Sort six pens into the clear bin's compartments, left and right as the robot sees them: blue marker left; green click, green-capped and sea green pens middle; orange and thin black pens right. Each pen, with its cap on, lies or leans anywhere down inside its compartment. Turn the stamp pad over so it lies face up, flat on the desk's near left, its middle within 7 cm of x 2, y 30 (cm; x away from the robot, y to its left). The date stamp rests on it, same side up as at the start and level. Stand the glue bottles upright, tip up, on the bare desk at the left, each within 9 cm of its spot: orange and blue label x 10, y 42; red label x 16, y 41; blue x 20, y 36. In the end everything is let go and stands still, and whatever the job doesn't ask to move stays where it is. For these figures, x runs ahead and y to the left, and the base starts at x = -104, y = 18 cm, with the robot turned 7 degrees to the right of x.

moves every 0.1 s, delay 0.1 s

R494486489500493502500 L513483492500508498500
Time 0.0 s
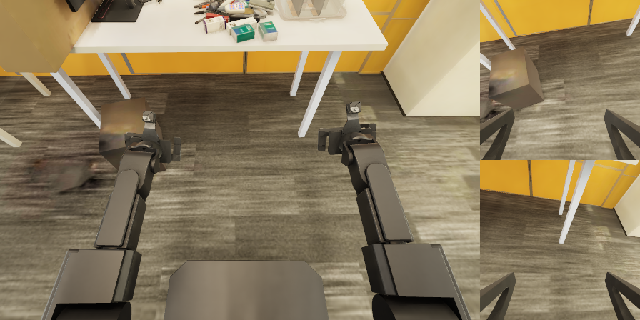C560 R575627349510552585599483499099e581605230 L440634347495557582599514496099e429605230

R486470480500485504500 L525465485501516496500
R490457474502483503500 L525448482505518497500
R492456474502483503500 L525449480505518497500
R489455474503483503500 L529450480504519496500
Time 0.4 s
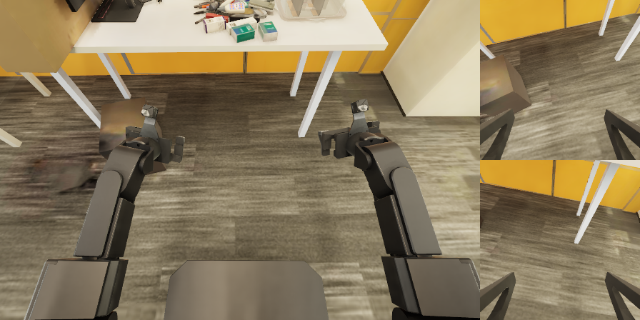C560 R568616340486555583597492522099e589602225 L451619341519557580596507472099e424603228

R488457474503483503500 L529452479504519497500
R488459473502483503500 L528452480504518497500
R488460473501483503500 L530453479503519496500
R491459474501483501500 L529453483504519497500
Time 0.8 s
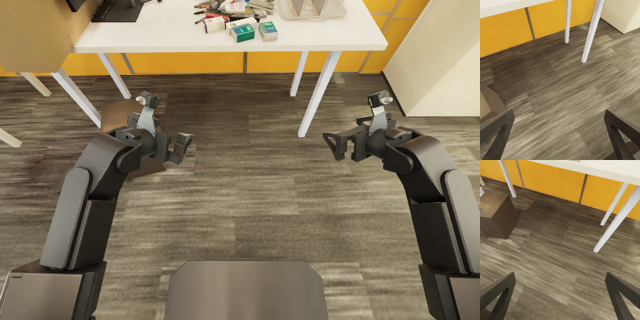C560 R563603331465553577590498543099e598598222 L462605332542555572586500450099e418601228

R493460475500483500500 L526451487505518498500
R499459479498484497486 L526448493505519499490
R503457482498485494486 L527449494505520500490
R506451487498485492493 L525451498504519500500
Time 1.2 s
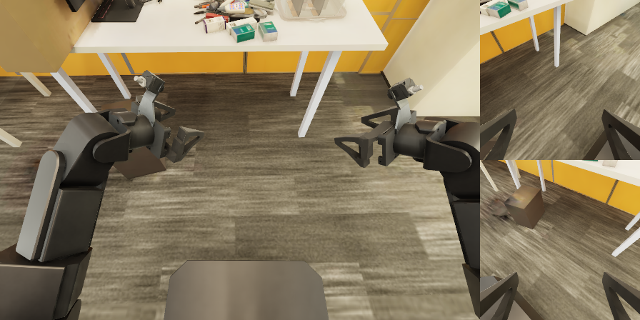C560 R560590320448558562578503563089e611590222 L474588326563552558569497428092e412597235

R507452487497485491500 L524453498503519500500
R508454488496486490500 L524454498504519501500
R508457487495486490500e546437525 L523456498503519501500
R504472493499491494500e532454515 L513474501502511500500e488478530
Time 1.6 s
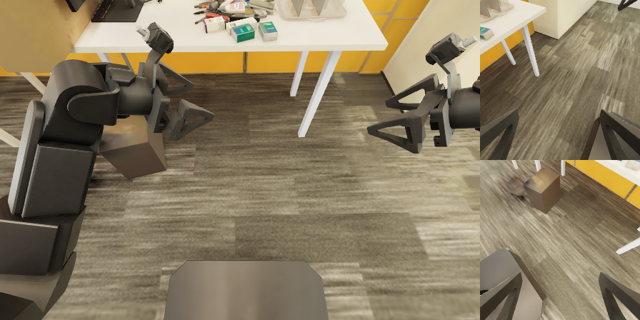C560 R563570314441569543562504579085e626574231 L486567322579550535542498409089e408589253

R505491498501497494500 L502492505e489487511
R493501498 L496507502499499503500
R493501497 L499505501
R496500498 L500503501
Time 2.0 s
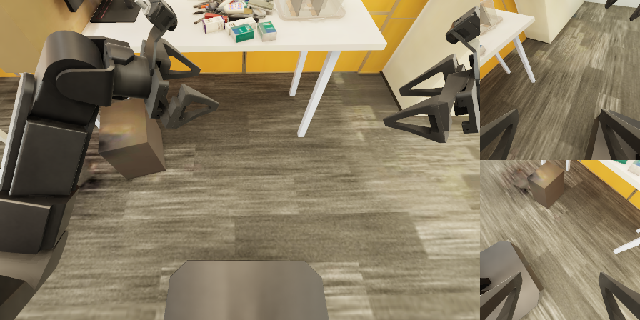C560 R566567314444571543561500580085e632565234 L487564323579550535539502408089e405585259

R496499498 L500502501
R496500498 L500502501
R497500498 L499502501
hold
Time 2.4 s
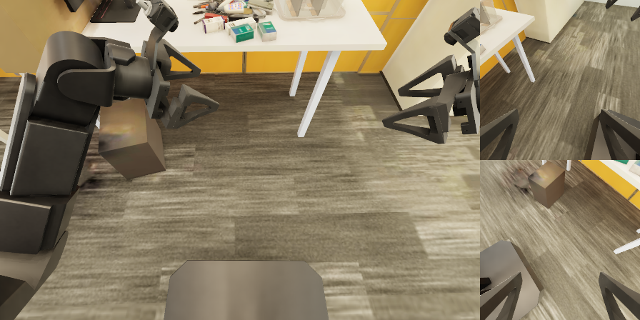C560 R565567314444571542560500580085e632565234 L487564323579550535540501408089e405585259

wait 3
B505500501
B510500502
B515500503
B519500503
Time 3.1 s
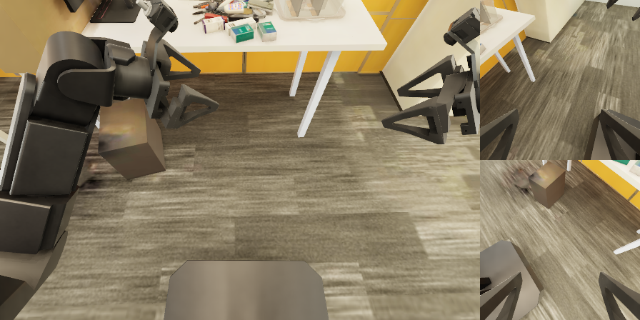C560 R565567314444571542560500580085e632565235 L486565324579550535540501408089e405585260

B520500503
B520500503
B520500503
B520500503
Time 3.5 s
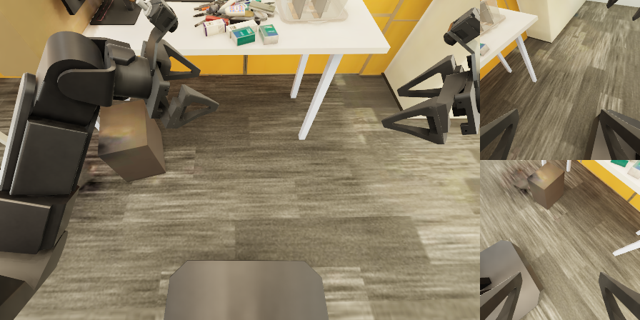C560 R567568319443571541558500582085e636566241 L488565326578550537542501409089e409586260

B520500503
B520500503
B520501503
B520501503
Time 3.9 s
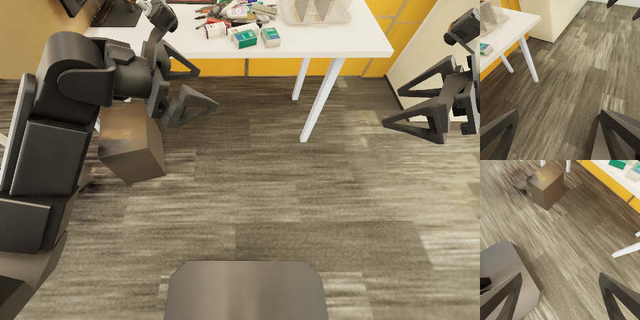C561 R563571313443571541559500581085e631569235 L484568321579550536541501409089e404589256

B520501503
B520501503
B520501504
B520501504
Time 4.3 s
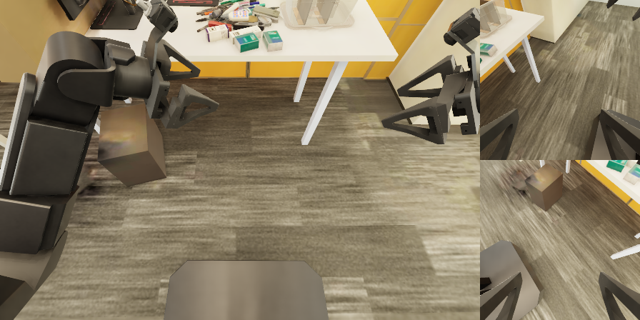C560 R566566316443571541559500581085e634565238 L487564324579550536541501409089e407585259

B520501503
B520501503
B520501503
B520501503
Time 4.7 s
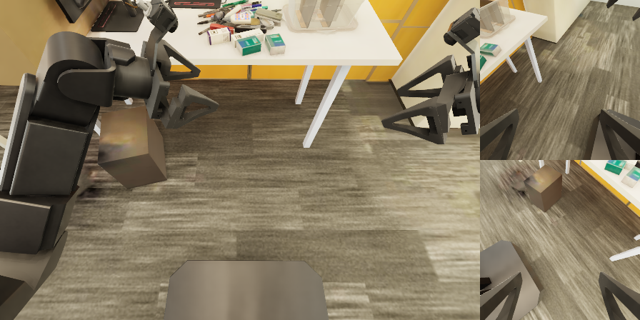C559 R566567317443571541558500581085e635565239 L488565325579550536541501409089e407585259

B520501504
B520501504
B520501503
B520501503
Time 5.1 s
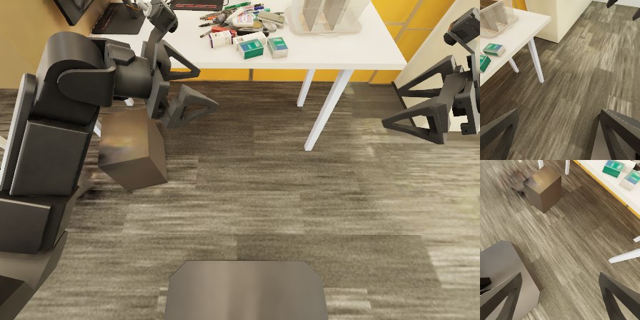C560 R560566312443571541558500582085e629564235 L481563320578550537542501409089e402584254

B520501503
B520501503
B520501503
B520501503
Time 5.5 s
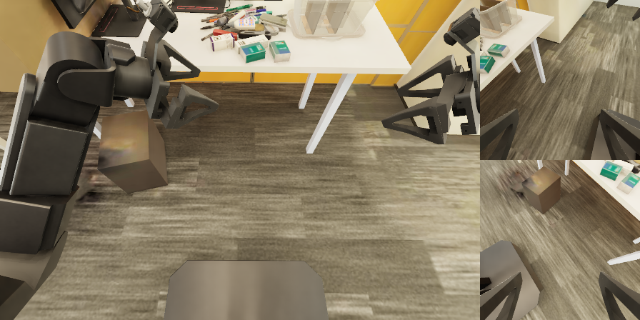C560 R560569318443571542559500581085e628568239 L481567327579550536541501409089e401587261

B520501504
B520501503
B520501503
B520501503
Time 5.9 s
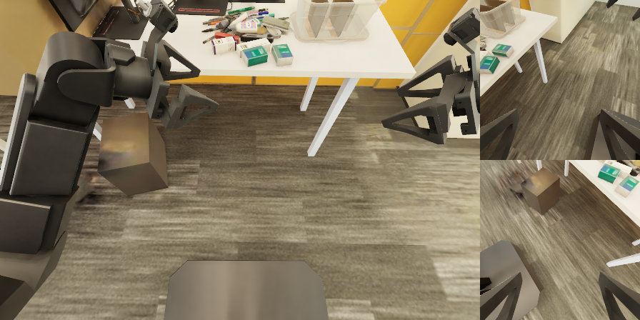C560 R561567314443571541558500581085e629565236 L482565322579550536541501409089e402585257

B520501504
B520501504
B520501503
B520501503
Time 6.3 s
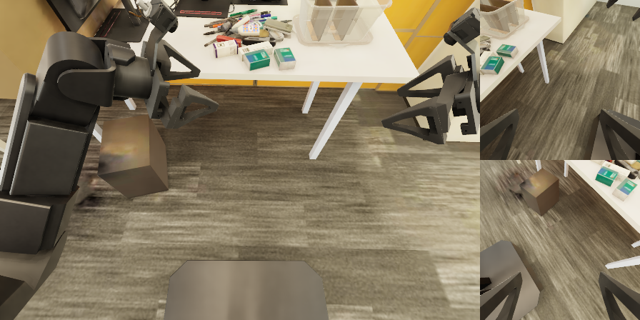C560 R565569320443571541558500581085e634567242 L486566328578550537542501409089e407587262

B520501503
B520501503
B520501503
B520501503
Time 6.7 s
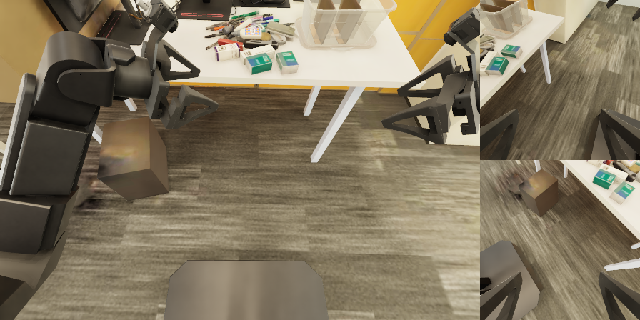C560 R565568316443571541558500581085e634566238 L487566324579550536541501409089e407586258

B520501503
B520501503
B520501504
B520501504
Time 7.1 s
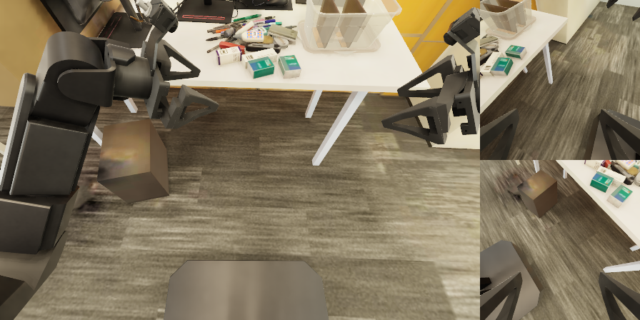C560 R565571319443571541558500581085e633570241 L486569327579550536541501409089e406590261

B520501503
B520501503
B520501503
B520501503
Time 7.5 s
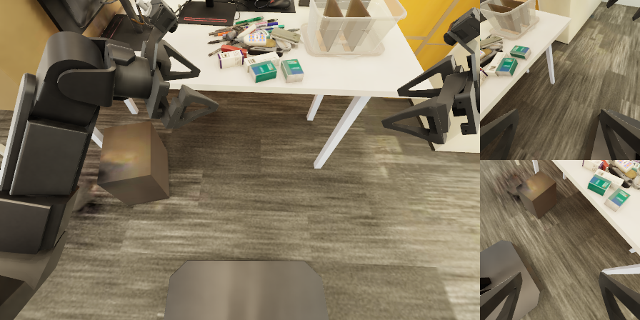C560 R568570314443571541559500581085e636568236 L490568323579550536541501409089e409588257

B520501503
B520501503
B520501504
B520501504
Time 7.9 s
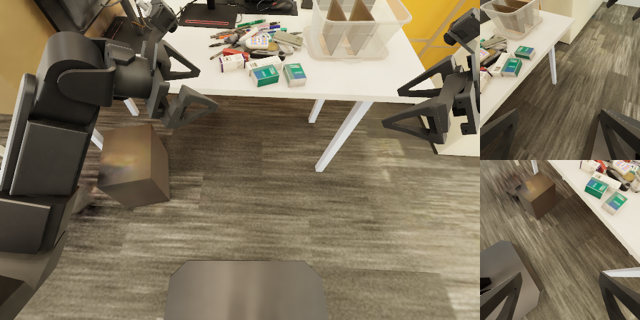C560 R564568315443571541559500581085e632566237 L486565323579550536541501409089e405586258

B520501503
B520501503
B520501503
B520501503
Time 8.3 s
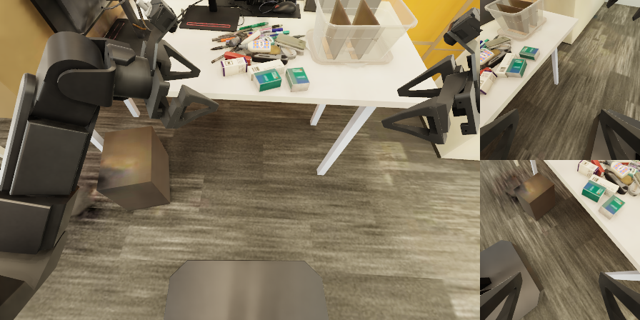C559 R563568317443571541558500581085e632566240 L484565325578550536542501409089e404586260

B520502503
B520502503
B520501503
B520501504
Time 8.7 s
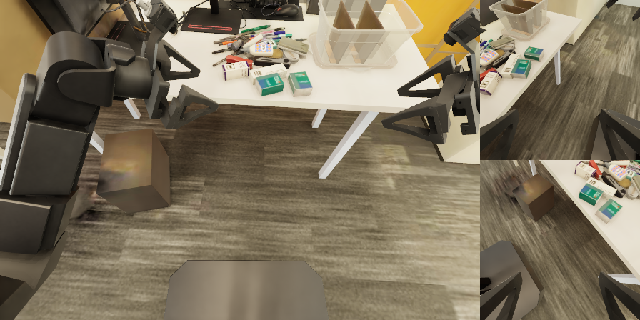C560 R564565312443571541558500581085e633563235 L486563320578550537542501409089e406583254

B520501504
B520501503
B520501503
B520501503
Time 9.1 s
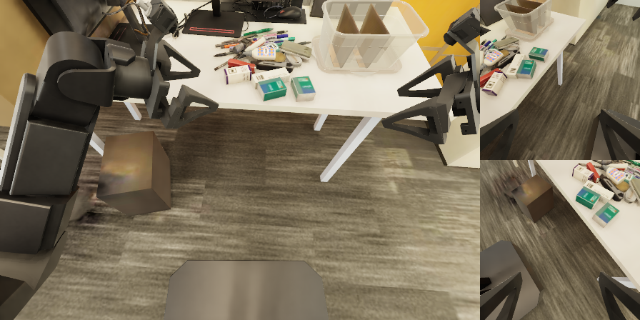C560 R562568316443571541558500581085e631566238 L483566324578550536542501409089e403586258

B520501503
B520501503
B520501503
B520501504
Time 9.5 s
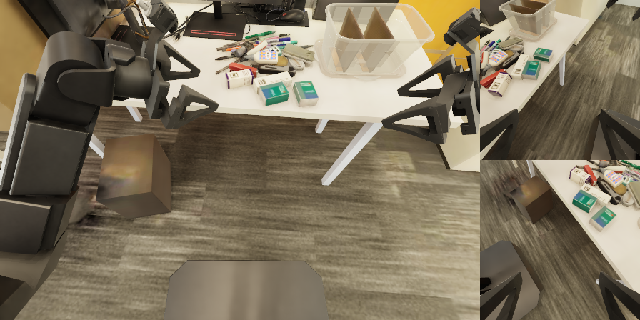C560 R566567317443571541558500581085e634565240 L487565326578550536542501409089e407585260

B520501503
B520501503
B520501503
B520501503
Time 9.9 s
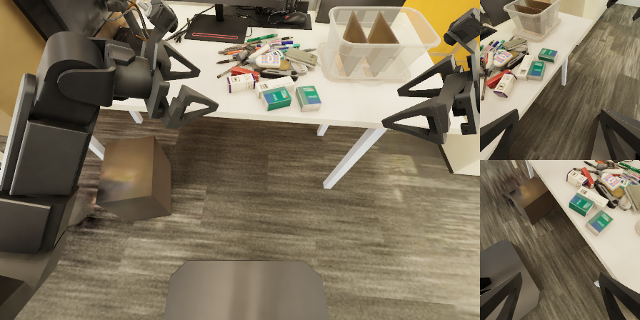C560 R569568317443571541559500581085e637567238 L490566325579550536541501409089e410586260

B520501504
B520501504
B520501503
B520501503
